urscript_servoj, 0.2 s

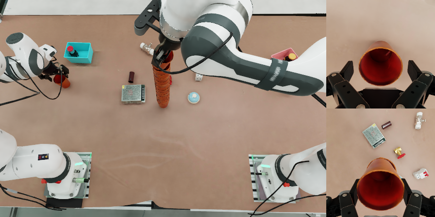R joints 32 10 31 -82 -7 104 4, 346 40 487, 13 21 -97, 85 -53 0, 68. L joints 10 12 4 -140 -2 152 0, 476 636 73, 1 0 -100, 24 -97 0, 88. Camera -39 29 1061, 32 2 -95, 1 -100 -1
servoj([0.5584, 0.1676, 0.5350, -1.4342, -0.1165, 1.8105, 0.0694]) # right
rq_move(58) # right
servoj([0.1660, 0.2036, 0.0726, -2.4442, -0.0347, 2.6461, -0.0062]) # left
rq_move(1) # left

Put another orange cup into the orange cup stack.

servoj([0.5510, 0.1528, 0.5345, -1.4654, -0.1039, 1.8341, 0.0612]) # right
rq_move(174) # right
servoj([0.1692, 0.2369, 0.0700, -2.4327, -0.0406, 2.6645, 0.0070]) # left
rq_move(0) # left
